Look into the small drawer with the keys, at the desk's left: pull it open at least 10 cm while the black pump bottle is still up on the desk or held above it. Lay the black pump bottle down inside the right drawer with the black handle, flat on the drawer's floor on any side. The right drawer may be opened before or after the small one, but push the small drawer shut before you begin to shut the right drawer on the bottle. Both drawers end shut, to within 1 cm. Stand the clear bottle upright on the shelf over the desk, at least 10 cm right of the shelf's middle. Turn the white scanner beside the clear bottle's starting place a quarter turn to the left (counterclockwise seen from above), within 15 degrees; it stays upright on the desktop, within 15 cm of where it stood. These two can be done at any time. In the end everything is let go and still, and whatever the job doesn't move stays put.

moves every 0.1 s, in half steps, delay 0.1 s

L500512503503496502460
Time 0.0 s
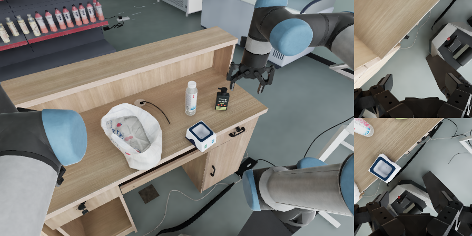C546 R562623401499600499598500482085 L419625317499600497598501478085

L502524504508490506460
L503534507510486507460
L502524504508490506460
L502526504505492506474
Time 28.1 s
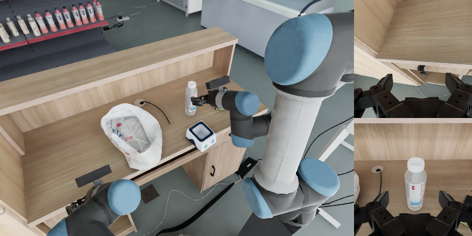C546 R527656437457550575586500550085 L427675328439573530569530565085

R492520526
R492520526
R493514520
R492514519
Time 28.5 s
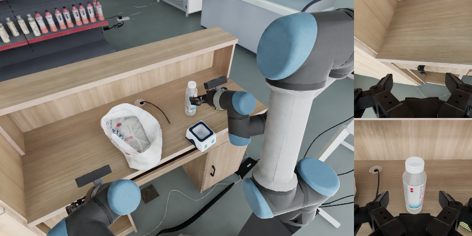C546 R526659441456550575586500551085 L427675328439573530569530565085

R489514519
R486518524
R487516525
R488516524
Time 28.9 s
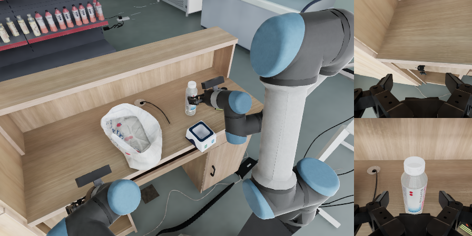C546 R524662445456550575586500551085 L427675328439573530569530565085

R490512518
R490512515
R490510515
R491512516
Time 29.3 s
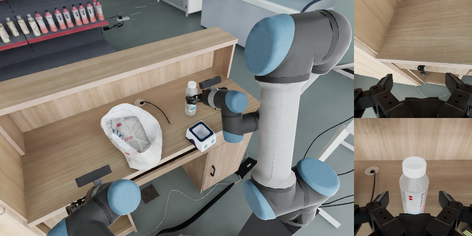C546 R522664448456550575586500551085 L427675328439573530569530565085

R492510514
R494510513
R492508511
R493508510
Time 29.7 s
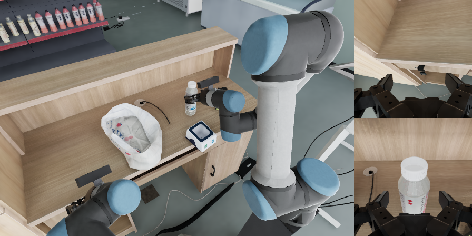C546 R521666451456550575586500551085 L427675328439573530569530565085

R493506510
R496506509
R494506508
R497506505
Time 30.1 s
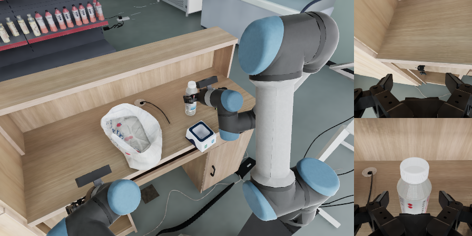C546 R520667453456550575586500551085 L427675328439573530569530565085

R497504505
R499504504
R497504505
R497504505
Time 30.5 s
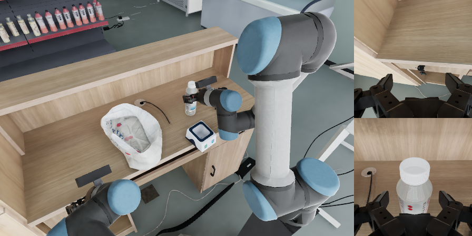C546 R519667453456550575586500551085 L427675328439573530569530565085

R497504505
R499504504
R498506503
R498504503
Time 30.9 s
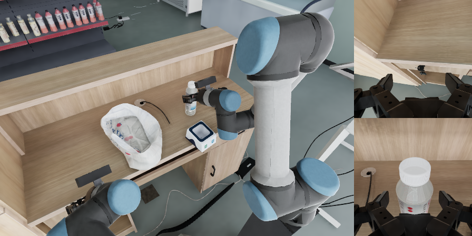C546 R518668454456550575586500551085 L427675328439573530569530565085

R497504505
R498504506
R498504506
R498504503
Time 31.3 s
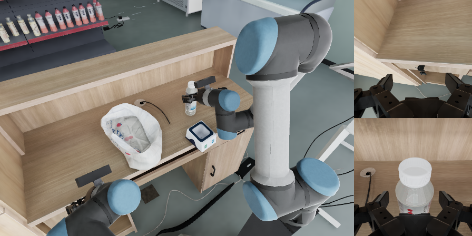C546 R518668455456550575586500551085 L427675328439573530569530565085

R498504503
R498504503
R499502502500500500460
R500502500500500500460
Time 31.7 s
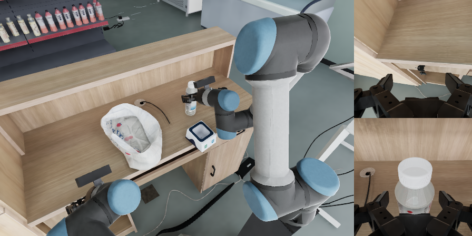C546 R518669456456550575586500551085 L427675328439573530569530565085

R500502500500500500460
R500502500500500500460
R500502500500500500460
R500502500500500500460
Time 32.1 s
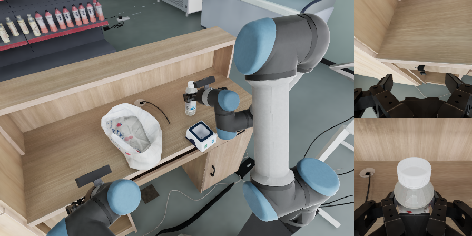C546 R518669456456550575586500551052 L427675328439573530569530565085

R500500500500500500460
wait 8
R500472500
R500444500
R497404508500508500490
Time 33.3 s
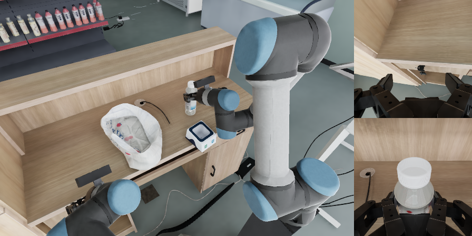C546 R518668456456550575586500551052 L427675328439573530569530565085

R494384515502516501490
R487368525502522501490
R485368529502522501490
R484368530502524501490
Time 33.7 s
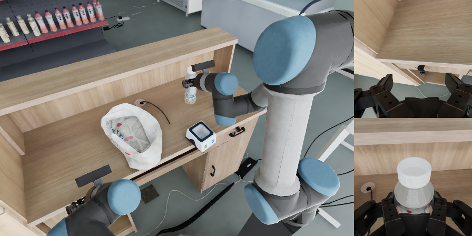C546 R517651458462551577590500544052 L427675328439573530569530565085

R487368530503524502490
R485368529504524501490
R485366529503522500490
R484368530503524500490
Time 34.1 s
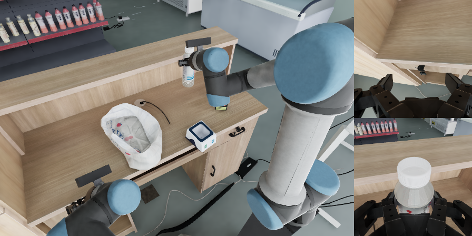C546 R514626464476551583596500528052 L427675328439573530569530565085

R484368533502524501490
R475378546503526502490
R469384559503526502490
R471424553503522502490
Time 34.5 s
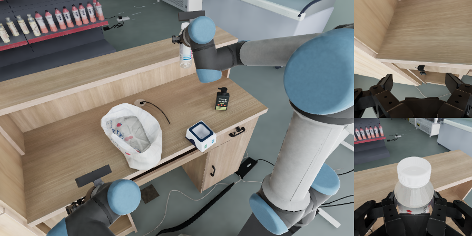C546 R510605471489551585599499513052 L427675328439573530569530565085

R478456538502514501490
R484486526502508501490
R483484527502508501490
R485486529502508501490
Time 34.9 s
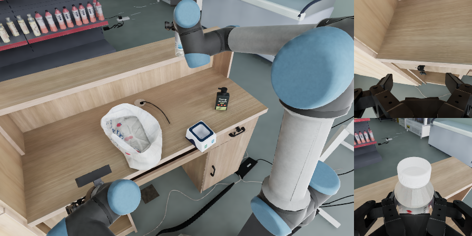C546 R506598479497550586600499504052 L427675328439573530569530565085

R485484529500508500490
R486484527500508500490
R487486522502506501490
R487492522502506501490
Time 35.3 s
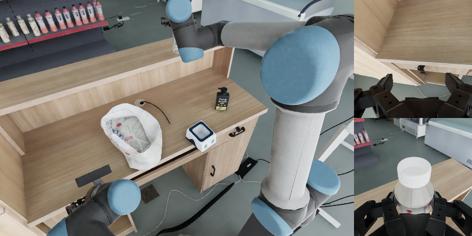C546 R503596483501551586600499499052 L427675328439573530569530565085

R486496524502506501490
R483498527502508501490
R483498527502506501490
R484498526502506501490
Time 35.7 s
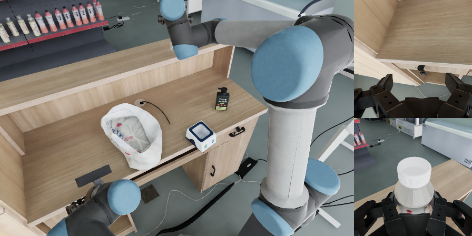C546 R501596488505551586600499495052 L427675328439573530569530565085

R487496522
R489496519502506501490
R490496518
R491496516
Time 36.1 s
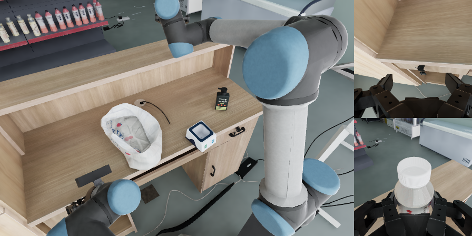C546 R499597492507551586600500492052 L427675328439573530569530565085

R491496516502504501490
R495496511
R496496509
R497496508
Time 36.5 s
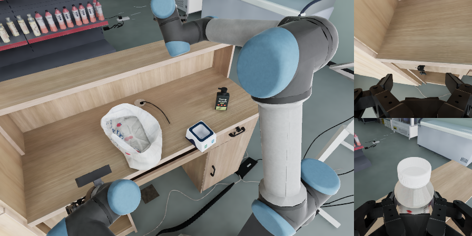C546 R497597494509550586599500490052 L427675328439573530569530565085

R495496511500502500490
R495498511
R495496511
R494496508
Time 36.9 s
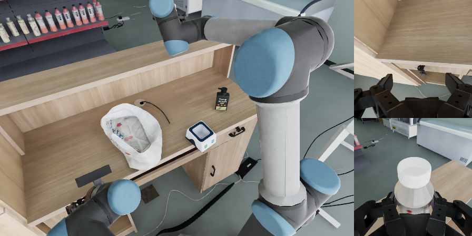C546 R496598496510551586599499489052 L427675328439573530569530565085

R497496508503502500490
R497496508
R498496506
R497494505
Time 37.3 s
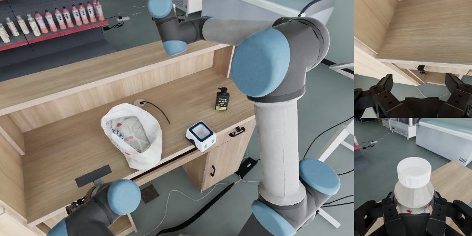C546 R496598497511550586599499488052 L427675328439573530569530565085

R497496505
R495496507502502501490
R497496505
R497496505
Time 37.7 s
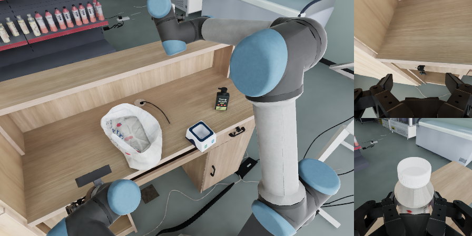C546 R495598498511550586599499488052 L427675328439573530569530565085

R497496505
R497496505
R497494505502502501490
R497494505
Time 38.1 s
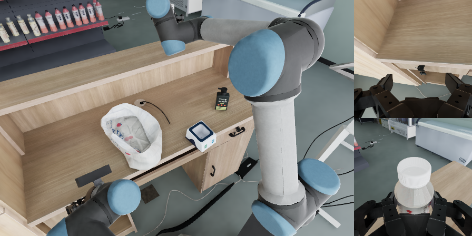C546 R495599499512550586599499487052 L427675328439573530569530565085

R497494505
R498496503
R499496502
R500494500
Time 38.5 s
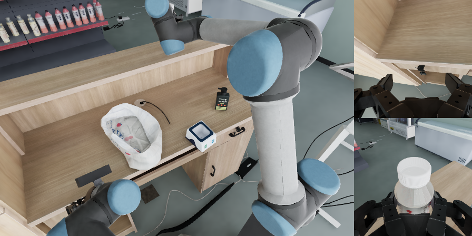C546 R494599499512550586599499487052 L427675328439573530569530565085

R500494500
R500494500
R500496500
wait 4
R500502500
R500504500
R500508500
R500510500
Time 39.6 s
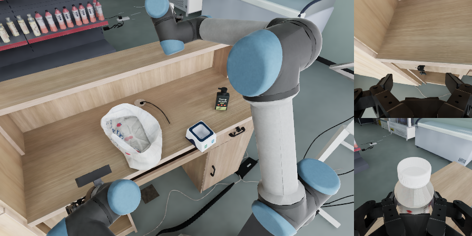C546 R494598499512549586599500486052 L427675328439573530569530565085

R500510500
R500512500
R500512500
R500512500
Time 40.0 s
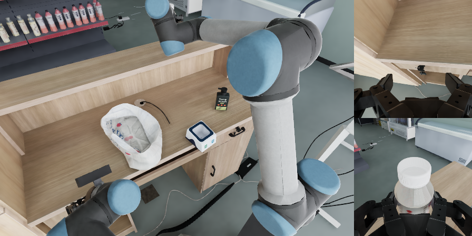C546 R494599499512549586599500486052 L427675328439573530569530565085

R500512500
R500514500
R500514500
R499514502
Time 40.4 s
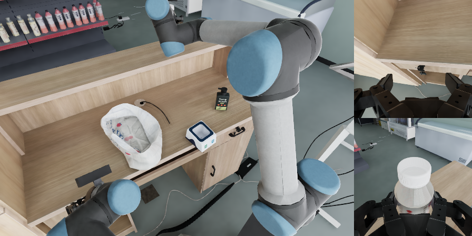C546 R494600499512549586599500486052 L427675328439573530569530565085

R499514502
R499514502
R500514500
R500512500
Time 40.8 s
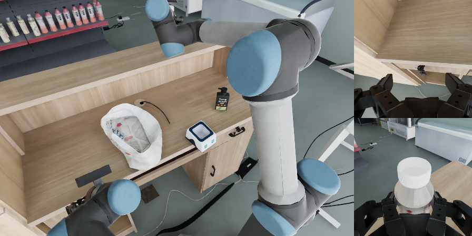C546 R494600499512549586599500486052 L427675328439573530569530565085

R500510500498500499533
R499508502498500499533
R499508502498500499533
R500506500498500499525
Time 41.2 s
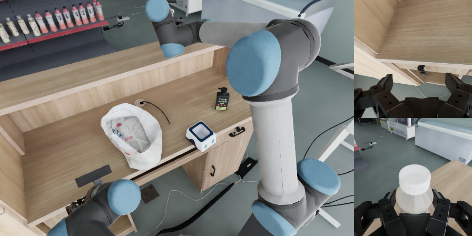C546 R494601499512550586599500486060 L427675328439573530569530565085

R500504500500500500512
hold
hold
hold
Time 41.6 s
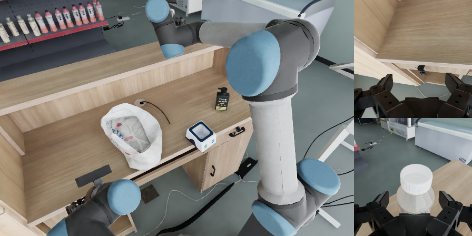C546 R494602499512549586599500486085 L427675328439573530569530565085

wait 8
R497486476
R493472451
R496472443498504503500
R499482456498508506500
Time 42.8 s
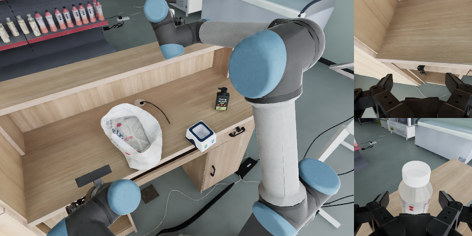C546 R494600494512550586599500486085 L427675328439573530569530565085

R504490463497510508500
R504490463499510509500
R504490463499510509500
R507498469499510509500
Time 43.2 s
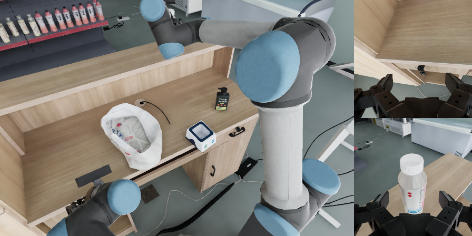C546 R493599488514552584598503481085 L427675328439573530569530565085

R508506471499512509500
R511510474498512510500
R509510472498512510500
R512510472498512510500
